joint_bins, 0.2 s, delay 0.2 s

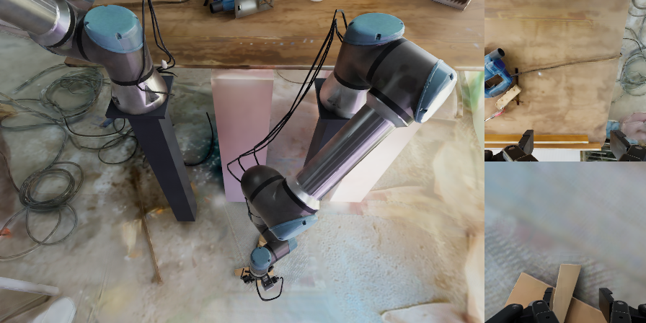R joints 215 43 54 -187 -90 96, -315 -71 -784, 0 0 -100, -48 88 0, 56. L joints 72 -126 112 -102 -82 -16, 375 350 406, 45 0 -89, 0 100 0, 88. Camera -616 -16 607, 55 2 -84, 3 -100 0

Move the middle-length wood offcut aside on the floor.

130 132 121 131 128 143 162 128 128 128 128 128 128 255
